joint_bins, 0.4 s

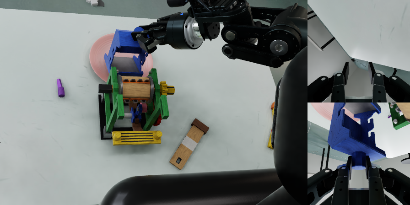R joints 108 -17 -27 78 -53 19 -6, 492 -12 242, 50 47 -73, -68 73 1, 25. L joints 39 61 -86 -125 54 26 29, 309 419 157, 75 17 -64, -62 50 -60, 41. Camera 3 203 857, 42 -30 -85, -15 -95 27

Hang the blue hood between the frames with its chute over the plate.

131 126 128 139 130 127 121 17 128 128 128 128 128 128 128 123
